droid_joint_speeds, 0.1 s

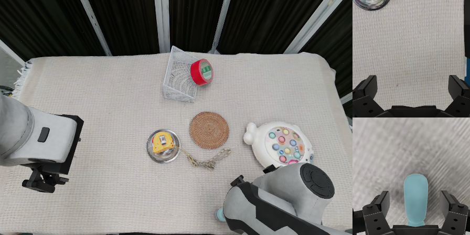R joints 35 -2 -28 -169 26 160 -12, 281 -211 30, -13 15 -98, -78 -63 1, 60. L joints 0 -41 0 -154 1 112 44, 325 253 299, -2 1 -100, -100 -1 2, 85. Camera 268 1 739, 38 4 -92, 10 -100 -1

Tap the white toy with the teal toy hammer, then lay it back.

[-0.51, -0.77, 0.14, -0.11, -1.19, -0.54, 0.86, 0.29, 0.00, 0.00, 0.00, 0.00, 0.00, 0.00, 0.00, 0.00]
